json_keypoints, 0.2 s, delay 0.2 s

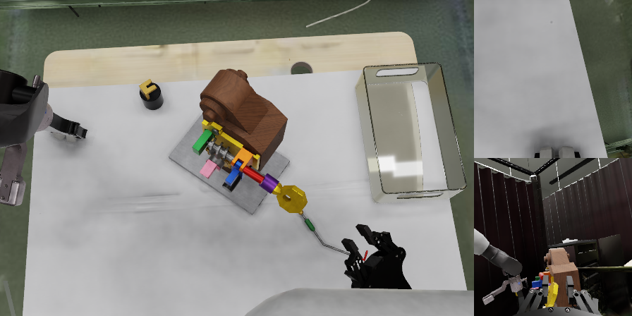R 225 -106 267, 68 54 49, 67 -73 -13, 23. L 500 393 16, 18 -4 -98, 24 97 0, 44. Camera 112 64 964, 32 -1 -95, -3 -100 0
{"right": {"points": [143.1, -170.9, 207.4, 210.4, -90.3, 269.4, 239.5, -121.9, 263.7]}, "left": {"points": [478.0, 398.1, 134.2, 507.4, 424.2, 16.4, 492.2, 362.3, 16.1]}}

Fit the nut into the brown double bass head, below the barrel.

{"right": {"points": [143.2, -170.8, 207.4, 210.1, -89.8, 269.5, 239.9, -122.1, 263.7]}, "left": {"points": [476.5, 391.1, 165.0, 502.3, 391.4, 47.4, 496.0, 372.4, 47.6]}}
